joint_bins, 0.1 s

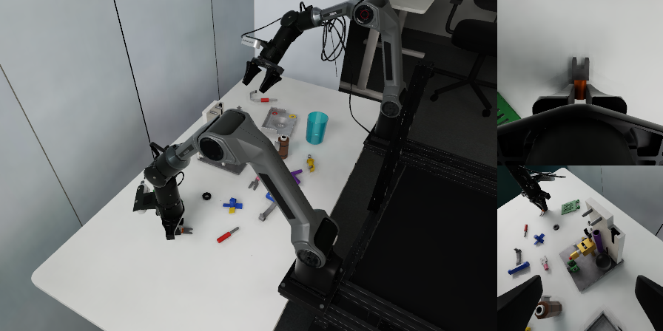R joints -1 110 -79 54 63 -84, 416 -161 215, 20 71 -67, 85 -47 -24, 100. L joints 4 129 -76 -2 43 -31, 385 318 17, -3 -1 -100, -57 82 1, 13. Camera -106 758 851, 37 -63 -69, -86 -51 0

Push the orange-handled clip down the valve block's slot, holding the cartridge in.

128 128 128 128 128 128 255 128 125 125 128 133 128 0
